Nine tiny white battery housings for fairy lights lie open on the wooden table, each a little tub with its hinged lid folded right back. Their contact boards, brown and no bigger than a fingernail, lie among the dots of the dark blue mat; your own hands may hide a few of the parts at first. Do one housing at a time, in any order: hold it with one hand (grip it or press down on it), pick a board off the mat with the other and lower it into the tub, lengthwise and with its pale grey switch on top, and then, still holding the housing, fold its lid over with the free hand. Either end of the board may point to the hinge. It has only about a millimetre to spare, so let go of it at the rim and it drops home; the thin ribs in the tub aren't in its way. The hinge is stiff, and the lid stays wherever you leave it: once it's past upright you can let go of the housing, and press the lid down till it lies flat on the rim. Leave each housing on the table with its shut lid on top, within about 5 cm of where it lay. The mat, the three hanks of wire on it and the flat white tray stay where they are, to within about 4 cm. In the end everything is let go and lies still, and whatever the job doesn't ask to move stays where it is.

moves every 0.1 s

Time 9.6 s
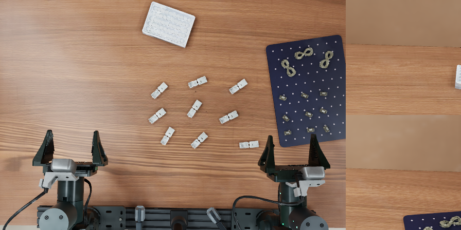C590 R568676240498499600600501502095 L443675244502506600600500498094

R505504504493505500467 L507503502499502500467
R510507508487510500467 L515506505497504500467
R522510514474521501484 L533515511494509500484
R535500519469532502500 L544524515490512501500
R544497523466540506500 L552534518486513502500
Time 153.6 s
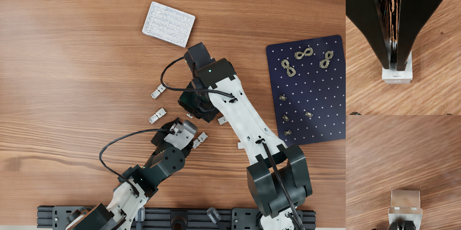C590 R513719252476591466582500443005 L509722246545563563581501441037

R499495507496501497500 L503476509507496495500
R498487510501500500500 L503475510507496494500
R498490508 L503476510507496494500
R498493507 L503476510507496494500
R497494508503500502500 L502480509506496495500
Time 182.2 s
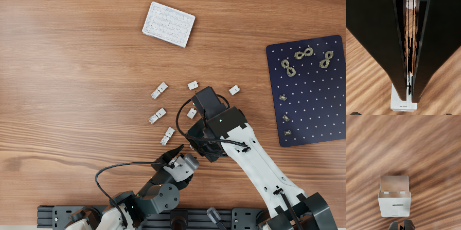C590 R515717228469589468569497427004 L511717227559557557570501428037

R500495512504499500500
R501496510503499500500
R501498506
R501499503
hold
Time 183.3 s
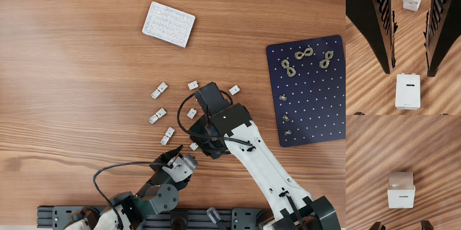C590 R518713231469590470568499426024 L510714228558557558571500430033

R545494529502523501500 L463491537501500497500
R563501535501531500500 L449505542500502501500
R569507530498532499500 L447514538498506503500
R570511528496533499500 L451514534497510503500
R569513529495533499500 L455514531497512502500
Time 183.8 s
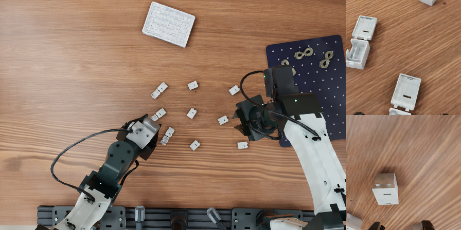C590 R546711247459591489530502405024 L484716251549558565580499441033

R568513531495534499500 L473503524500513500500
R567513535495534500500 L488495519504513500500
R565511536497534500500 L501494508504512499500
R563511535497533501500 L504497504502510500500
R542513522497523501500 L505499501501507500500
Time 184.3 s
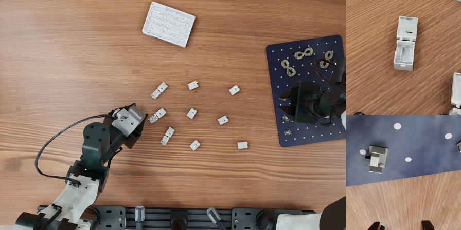C590 R576714261459591508484501401024 L478716256553557562576500435033

R524517511498514501500 L504498502501505499500
R507515502497507501500 L503498503501504499500
R499512499497504502500 L503498503500504499500
R497511497496503502500 L502498503501503500500
R497511497496502502500 L502499502
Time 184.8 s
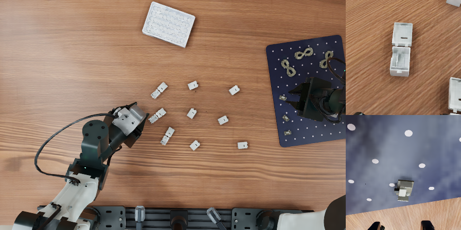C590 R580715263461591512477503403024 L479715257556557561574500432033

R498512496496502502500
R497511497496502502500
R498509497497502502500
R498506497
R498504497
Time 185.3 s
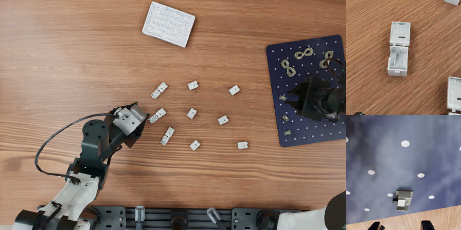C590 R580717263460591510475500403024 L479715257556557560573500432033

R498503497
R497503496
R497502497
R498501498
hold
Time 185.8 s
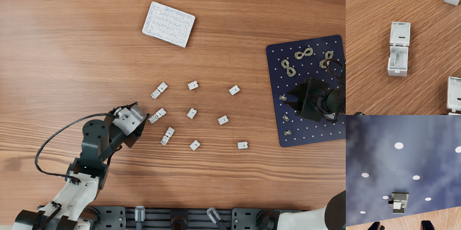C590 R580717262459591510475499403024 L479715257556557560573500432033

hold
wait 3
R501505500500503500500
R502511500500507500500
R502513499499507500500
R501511499498505500500
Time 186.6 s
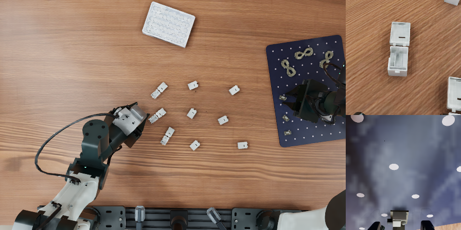C590 R580721262460591512471500404024 L479715257556557560573500432033

R501507500
R501503500
hold
hold
hold
R500500500500501500484
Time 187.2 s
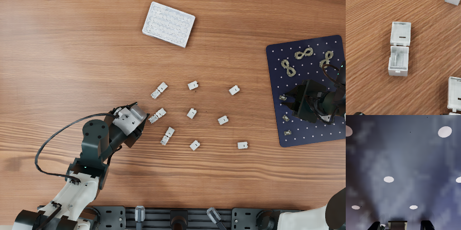C590 R580722262460591512469498405020 L479715257556557560573500432033

R500500499500500500484
R500500499500500500493
hold
R498485501502499499500
R497471503503499499500
R484463504504493498500
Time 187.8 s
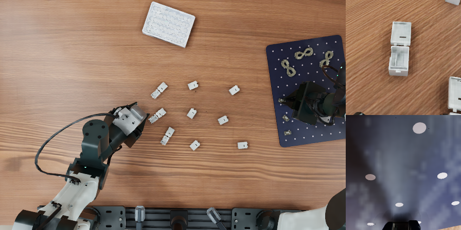C590 R579721260458591508469495405010 L479715257556557560573500432033

R473458509506488497500
R451467514507479497500
R435480513506473498500
R425486510505469498500
R424488509505468499500
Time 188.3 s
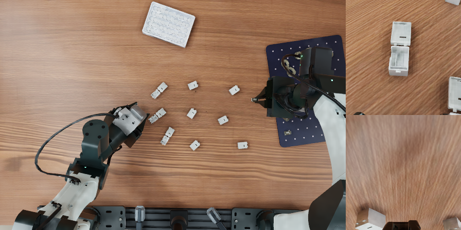C590 R555714261458591496499495400010 L479715257556557560573500432033

R424490509505468499500
R424491508505468499500
R423491508505468500500
R422491508505468500500
R421491508505467501500
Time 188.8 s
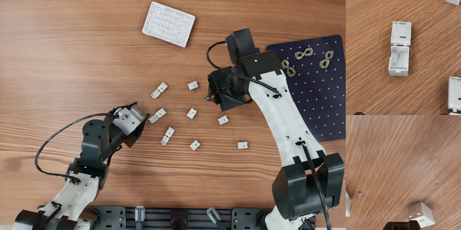C590 R523713263463590478540494409010 L479715257556557560573500432033

R420491508505467502500
R424492508506469503500 L507500506500502499500
R427494508507471504500 L514500512501504499500
R447502508506480503500 L516505515500504500500
R465510509506488503500 L514512513499502500500
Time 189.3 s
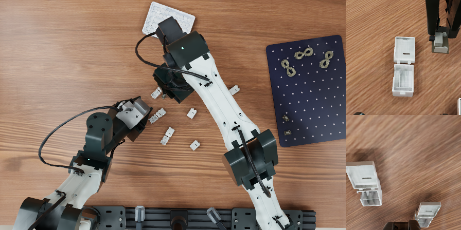C590 R495714266471590467569496428010 L482716262557556560572501431033

R484507506504494502500 L509511507
R493500505504497501500 L504507501
R495494505504497502500 L502501499
R495493506504497502500 L503500499
R495493506504497502500 L503500499
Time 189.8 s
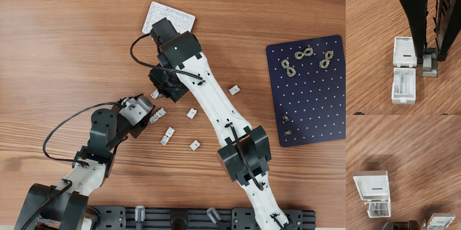C590 R493716266471590467570496429010 L483719263557557559572500431033

R495493505504497502500 L503500499
R498496502503498501500
R499498501
hold
R499498500
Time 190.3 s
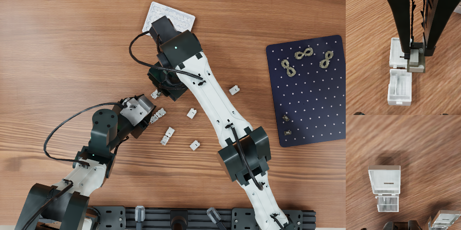C590 R492715267471590469571499430010 L483718262557557559572500431033

R499498500
R500498500
R500498499
R500498499
R500498499
R500498499
R500498499
R500498499 L503504504
R500498499 L506508508500501500500
R500498499 L507511510
R500497499 L507511509
R500497500 L504506506
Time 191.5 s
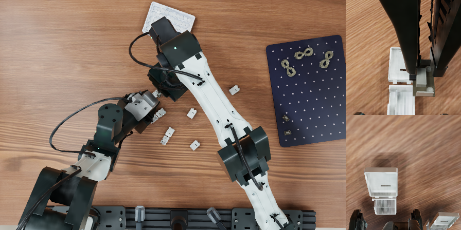C590 R492716267471590468571498430010 L486722266558557559571500430033

R500496501 L501503502
R500497501
R500498501
hold
hold
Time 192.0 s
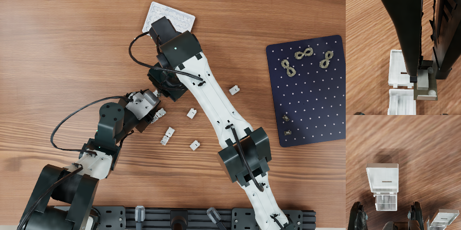C590 R492715267471590469571499430010 L487722266558557559571500430033

R497502500 L500501499499500500474
R494505501 L500501499500500500474
R491508500500501500500 L500503500500500500489
R490510501 L500505499499500500494
R493510501 L499505499499500500494
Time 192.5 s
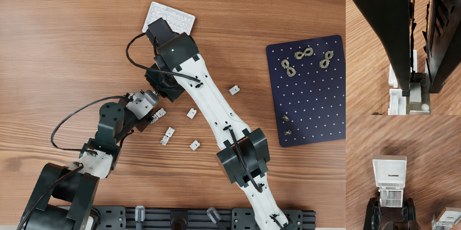C590 R491715267471591470572500431010 L487722267558556559571500430014

R496509501499503499500 L499504498499500500494
R497509502499503499500 L499504497
R498509501498502499500 L499504497
R499509500498502498500 L499504497
R499509500 L500504497
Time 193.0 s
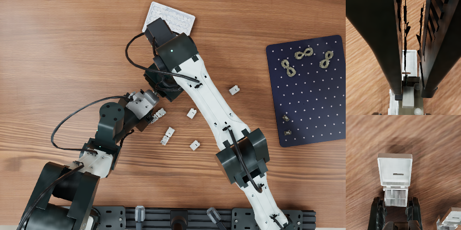C590 R490715267470591471571501430010 L487722267558556559571501430014

R498509501 L500504497
R499509500 L499504497
R500508500 L499504497
R501506500 L500504497
R500504500 L500504497
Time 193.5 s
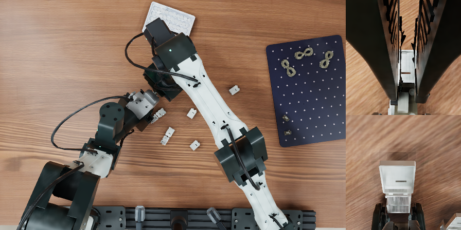C590 R489717268470591470570500429010 L487722267558555560571501430014

R500503500 L500504497
L499503497
L499503497
L499503497
L500503497
R500502501500494501500 L500503497
R499506502500488501500 L500503497
R499507501500486501500 L499503498
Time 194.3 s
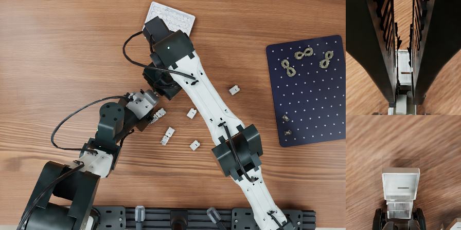C590 R489718268472590467573498432010 L487722267558555560571501430014

R499507502501486501500 L499503498
R499503502502489502500 L499503498
R499501502502492502500 L499503497
R500499501501494501500 L499503497
R500498500500496501500 L500503497
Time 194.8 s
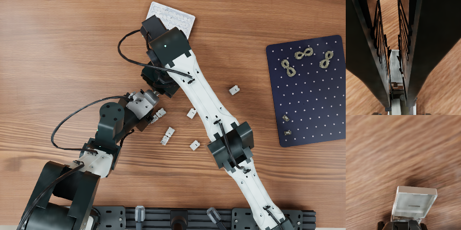C590 R489720269475591466579500439010 L487722267558555559571501430014

R500499499500497500500 L500503497
L499503497
L499503498
L499503498
L500503497
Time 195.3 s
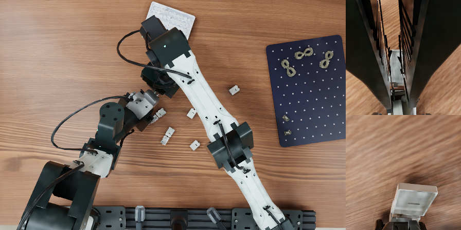C590 R489720268475591466581500441010 L487722267558555559571501430015

L500503497
L499503498
L499503498
L499503497
L500503497
L500503497
R500502500 L499503497
R501503500 L499503498
R501503500 L499503498
L499503498
R501502500500500500508 L499502498
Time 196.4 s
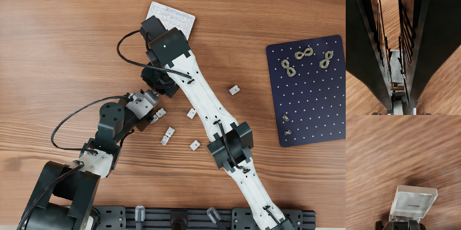C590 R489720268475591466581500441011 L487722267558555559571501430015

R501502500500500500508 L500503497
R501502499499500500505 L500502498
R503501498 L499503497
R502501499 L499502498
R502501499 L499502498
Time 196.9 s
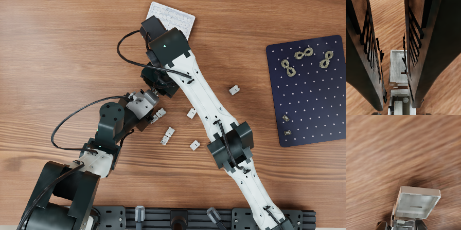C590 R489720268475591466581500441017 L487722267558555559571501430015

R503494502509501494500 L500502498
R504488507519501490500 L500502498
R515486514512511492493 L500502498
R524485523503521498493 L499502498
R530487529503520498494 L499502498
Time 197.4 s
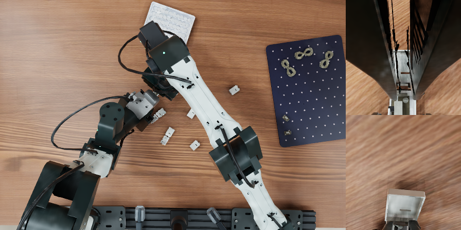C590 R492721270479594475577500436009 L487722267558555559571501430015

R535486534507515496500 L499502498
R525494524504508497500 L500502498
R512502513499504501500 L500502498
R503503509499503504500 L499502498
R499506509500502504500 L499502498
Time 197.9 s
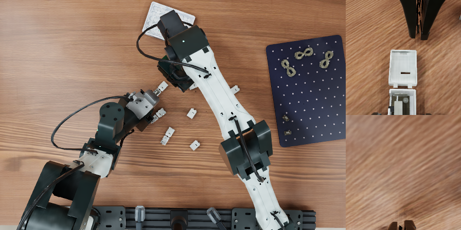C590 R500722275480595478571498429005 L487722267559555559571501430015

R492504503500501503500 L499502498
R486505496499500502500 L499502498
R488504497 L499502498
R489503498 L499502498
R491501500499501503500 L499502498
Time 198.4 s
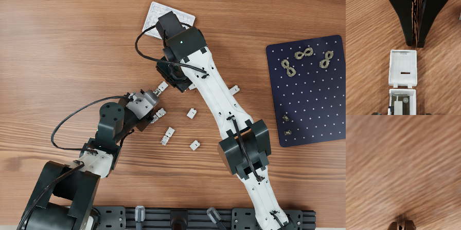C590 R499723275480595477571498430005 L487722267559555559571500429015

R493501501499502503500 L499502498
R493501501499502503500 L499502498
R493500502499502502500 L499502499
R494500501 L499502499
R495499503 L498502498
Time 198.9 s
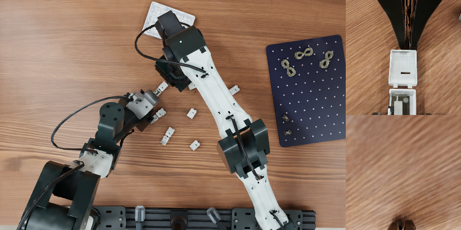C590 R498723275478595477570499429005 L487722267559555559571500429015

R497499501 L498502498
R498499501 L499502498
L499502498
L499502498
L499502498
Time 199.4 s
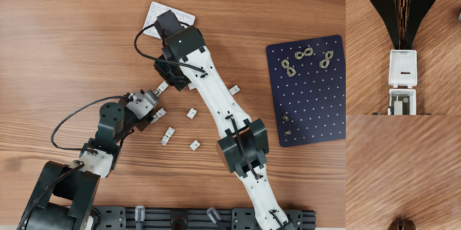C590 R497723276477595477570499428005 L487722267559555559571500429015

L499502498
L499502499
R499501496498499502500 L498502499
R497502492495500503500 L498502499
R494501490494499505500 L499501499
R493500490494499506500 L499501499
R493489493497499505500 L499501499
R494478494500499504500 L499501499
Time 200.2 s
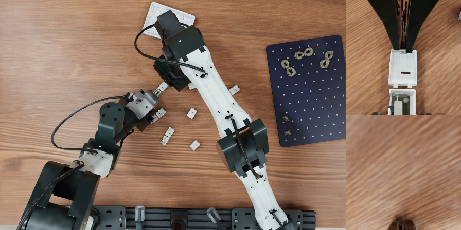C590 R497723275476594476570499428005 L487722267559555559571500429015

R493475493502499501500
R493472491504499499500 L499501499
R491466492506499499500
R489461493507499499500
R489463491506499500500
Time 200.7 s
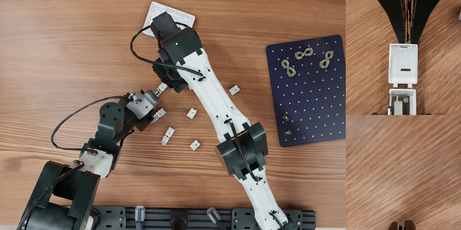C590 R497720274482596478570497428005 L487722267559555559571500429015

R488468489505499501500 L499501499
R488480488499500504500
R493490489495502506500
R495493491492503508500 L499501499
R494495489491502509500 L499501499
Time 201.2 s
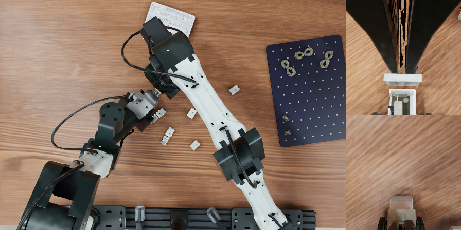C590 R491716270478594475571498429005 L487722267559555559571500429015

R490496488493501509500 L498501499
R489498488494500507500 L498501499
R494498491496500504500 L499501499
R497497495498500503500
R499497496
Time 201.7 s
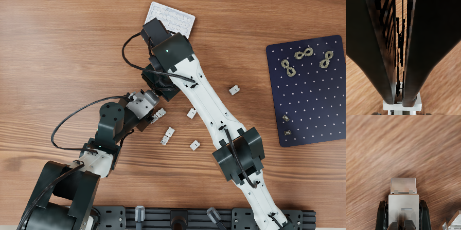C590 R489716268472591471570499429005 L487722267559555559571500429015

R500498496 L499501499
R500498496
R501498497
R500495498
R500494499
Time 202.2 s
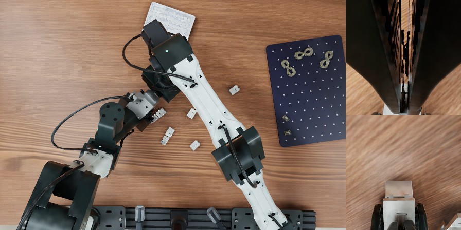C590 R489718266472591469570497429005 L487722267559555559571500429015

R500494500
R500493501
R500493501
R500494502
R500495501
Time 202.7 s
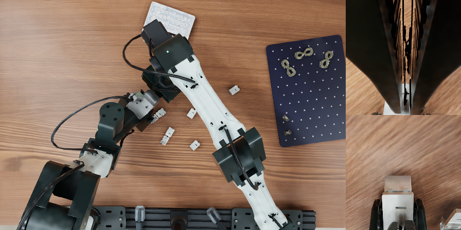C590 R489716266471591470570498429005 L487722267559555559571500429015

R500497501
hold
hold
hold
R498500499 L499496501500500500514
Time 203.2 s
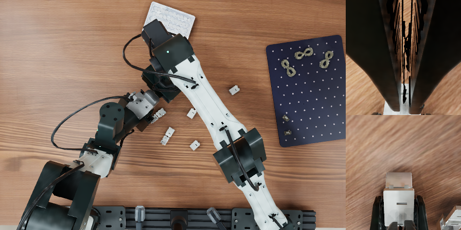C590 R489716266471591470570499429005 L487722267559556559571500429017

R496500497 L498491501501500499509
R496503496 L499486503
R497506496 L499485505
R499511496 L499483506503500499514
R500514496 L499481508504500499514
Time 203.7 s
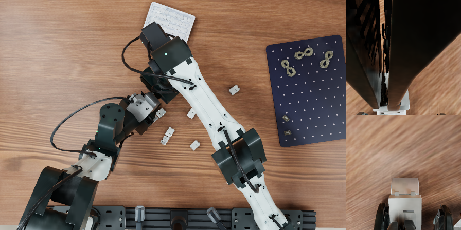C590 R487718266471591471571500429005 L487722264560558555570497428034

R501523493498501498500 L497479508505499499508
R502531491497501498500 L496478508507499499500
R502527492496501497500 L493475506507499499500
R503527491495500495500 L491472506508499499500
R504526491495500494500 L493474506508499499500
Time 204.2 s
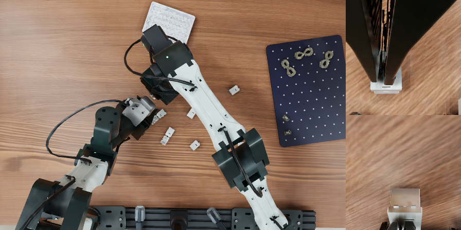C590 R487720266467590472570504429005 L484722260557562554571494430037

R505526492495500494500 L497476508509501500500
R503517498497500492500 L500476512510502499500
R501507505499500490500 L501476514511501499500
R502497507500500494500 L502476515511501499500
R504487510501501501500 L502476515510501499500
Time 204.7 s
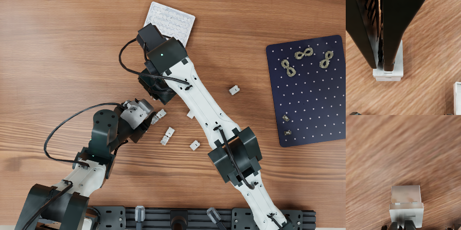C590 R486719265472591469571497430005 L483722258557562553572494430037

R505488509 L502476516510501499500
R502490508 L502476517510501499500
R501491509502501503500 L502478516510501499500
R501491509503501503500 L502482514508501499500
R501490510503501503500 L503487511506501499500
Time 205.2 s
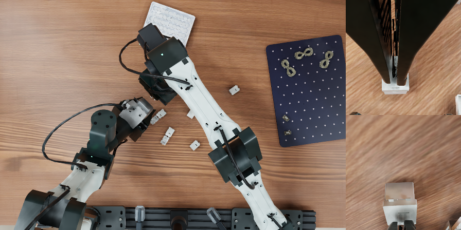C590 R487719265473591468571496430005 L483719260557559557571498430037

R502491509502501502500 L503490509504501499500
R501491508502501502500 L502493506
R500494505 L502496503
R500498501 L501498501
R499498501
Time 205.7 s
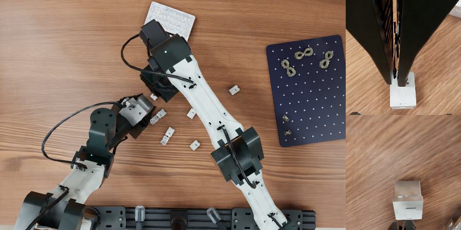C590 R487717267471591470570499429005 L483717262558557558571500430037

R499498501
hold
R500503499
R501503499
R501503499
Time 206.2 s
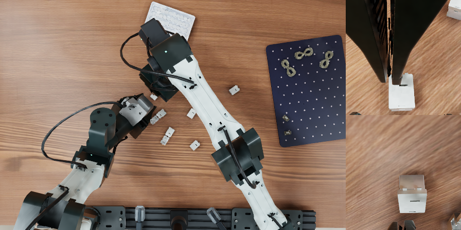C590 R487716267470591471570500429005 L483716262558557558571499429037

R501503499
R501503499
R500503499
R503496499500501500520 L499495498500500500495
R506490500501503501520 L498489496500500500495
R530490496501513501510 L490493480500502500500
R553490492501524501500 L483502465500503500500
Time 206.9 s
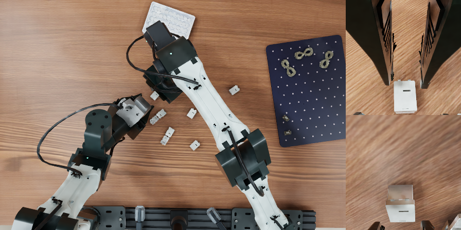C590 R492717266468591473566502425024 L481712261559555560571501429034

R574486488499533499500 L482513458498504501500
R580488486498538499500 L488516462497504501500
R581495483497539498500 L495510476498504500500
R581501480496539498500 L499508484498503500500
R580502480496539498500 L501508489498502500500
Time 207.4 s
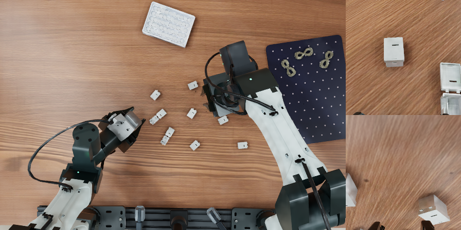C590 R525713261459591493523504403024 L477713253560555558569501428034

R579501480496539499500 L500508489497501500500
R578501481497539499500 L500509489497501500500
R577502481497538499500 L500509489496501501500
R577504481497538500500 L500508491
R577505481497537500500 L500505495
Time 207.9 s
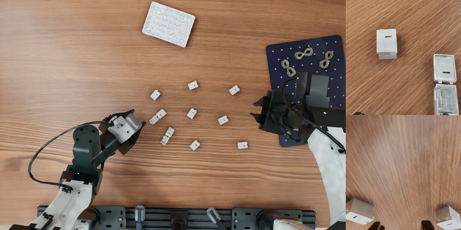C590 R558713254460590515470502405024 L477715251561556556568500427034

R574505481497536500500 L500503497
R570505481498534500500 L500502498
R546513483498523500500 L500502498
R525521485497512500500
R506519487496505501500
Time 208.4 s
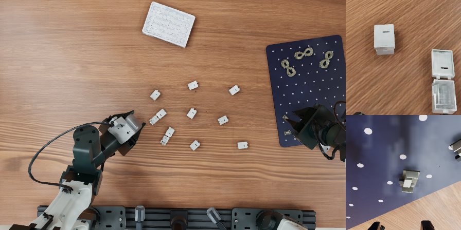C590 R581714250467590528439503420024 L477715251560557556568499427034

R500515489495502501500
R498512490496501501500
R498511491496501501500
R498511491496501501500
R497511491496501501500
